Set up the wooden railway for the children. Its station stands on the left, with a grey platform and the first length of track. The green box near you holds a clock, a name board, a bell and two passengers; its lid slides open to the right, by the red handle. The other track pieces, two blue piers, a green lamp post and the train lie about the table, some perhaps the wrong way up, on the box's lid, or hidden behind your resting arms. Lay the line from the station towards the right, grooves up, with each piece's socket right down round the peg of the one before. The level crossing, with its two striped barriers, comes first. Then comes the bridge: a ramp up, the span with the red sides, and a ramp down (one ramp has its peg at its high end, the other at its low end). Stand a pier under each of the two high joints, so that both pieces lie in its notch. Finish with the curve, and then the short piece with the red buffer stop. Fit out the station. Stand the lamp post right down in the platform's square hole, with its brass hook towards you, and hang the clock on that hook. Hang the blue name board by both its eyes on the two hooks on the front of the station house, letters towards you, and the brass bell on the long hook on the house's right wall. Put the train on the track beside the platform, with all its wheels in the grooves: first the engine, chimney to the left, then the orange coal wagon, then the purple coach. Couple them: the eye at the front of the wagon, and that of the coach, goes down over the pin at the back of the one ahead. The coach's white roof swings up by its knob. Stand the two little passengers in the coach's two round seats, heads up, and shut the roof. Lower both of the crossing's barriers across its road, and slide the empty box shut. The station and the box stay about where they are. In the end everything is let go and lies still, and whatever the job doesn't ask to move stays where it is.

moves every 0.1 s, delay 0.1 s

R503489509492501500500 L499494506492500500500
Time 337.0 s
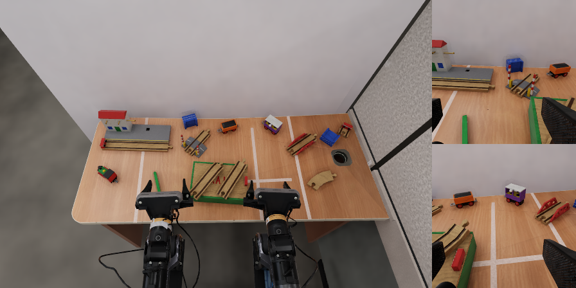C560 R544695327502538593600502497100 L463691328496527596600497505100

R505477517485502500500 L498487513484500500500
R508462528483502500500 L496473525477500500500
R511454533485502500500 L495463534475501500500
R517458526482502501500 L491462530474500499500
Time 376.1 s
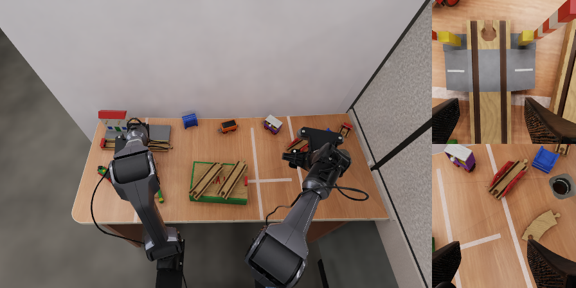C560 R572680339510589545598500479067 L431726358483598497484500599058

L500500500500500500476
L500500500500500500488
L500500500500500500488
L500500500500500500488
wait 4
L507488503500501500490
L514476506
L532476515500504500490
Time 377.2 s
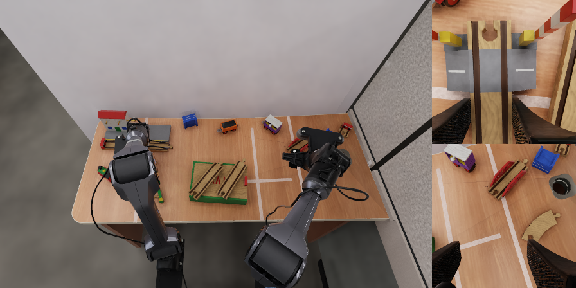C560 R572680339510589545598500479067 L432725358483598497484500599039

L549479521501505499490
L560484524501506499490
L562487524501506499490
L562489523500506499490
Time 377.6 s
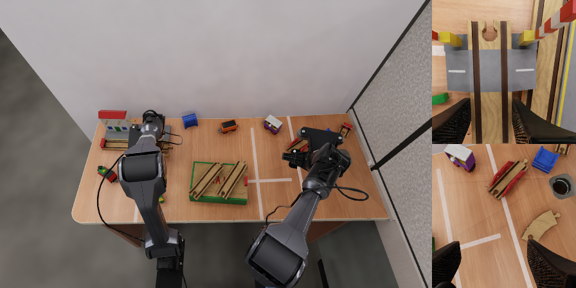C560 R572680339510589545598500479067 L446720365482598500491499600039

L562492522499505499490
L561492521498505499490
L561492521498505499490
L545500515499504499490
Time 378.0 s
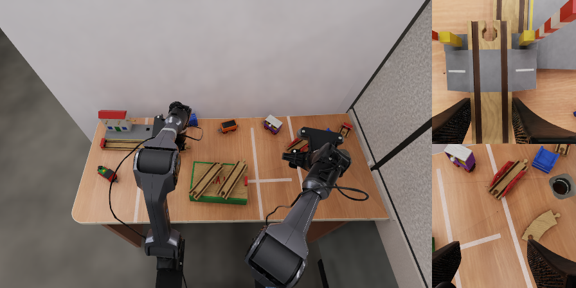C560 R572680339510589545598500479067 L465718374482598502499498600039

L530508510499503499490
L514508503
L507503502
L505498502
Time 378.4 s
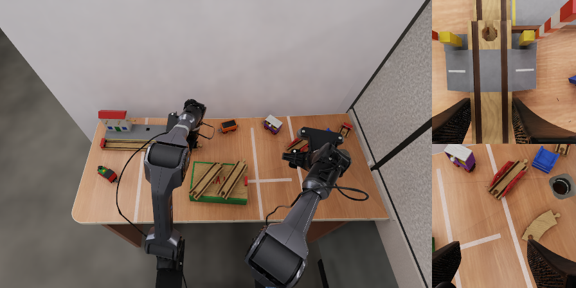C560 R572680339510589545598500479067 L474721377482598500503500600039

L505496502
L505496502
L505496502
L504497502
L503498501
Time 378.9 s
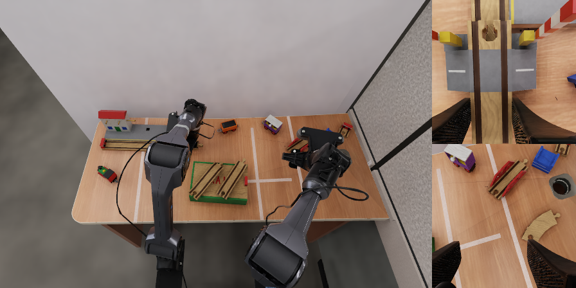C560 R572680339510589545598500479067 L475721377482598501502499600039

L501498500
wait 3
L498500498
L496502497
L496502497
L497501497
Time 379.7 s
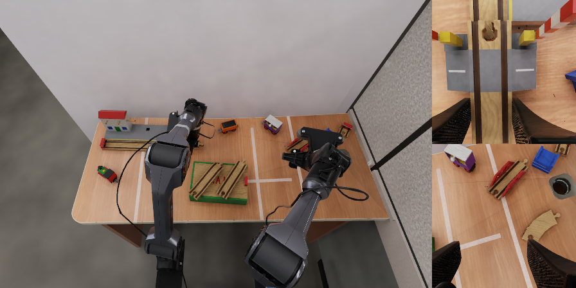C560 R572680339510589545598500479067 L475721377483599501502499600039

L497502498
L497504499
L497504500
L497503500
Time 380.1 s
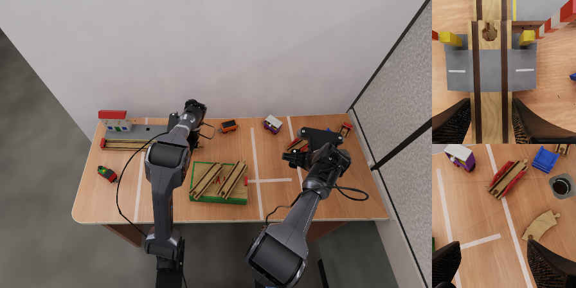C560 R572680339510589545598500479067 L475721376483598500502500600039

L497502500
L497502500
L497502500
L497502500
L498501500
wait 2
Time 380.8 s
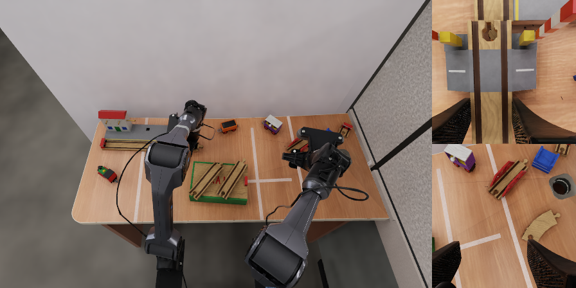C560 R572680339510589545598500479067 L475722376483598500502500600039

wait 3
L499499501
L499499502
L499499502
L500499502
L500499502
L500499502
L500499503
L500499502
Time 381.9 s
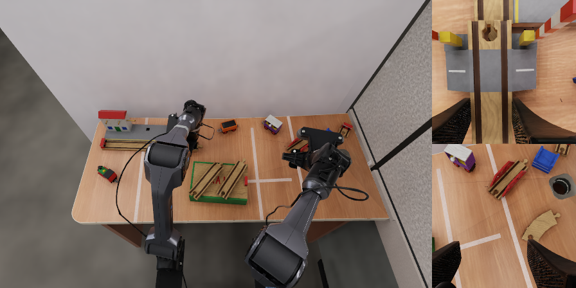C560 R572680339510589545598500479067 L474722376483599500502500600039

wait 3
L500502500
L499503500
L499502500
L499502499
L500504499
L500507499
L499508499
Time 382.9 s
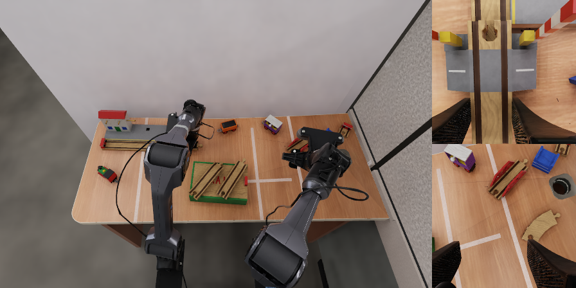C560 R572680339510589545598500479067 L474721377483599501502499600039

L499510498
L499512497
L499514496
L499513496
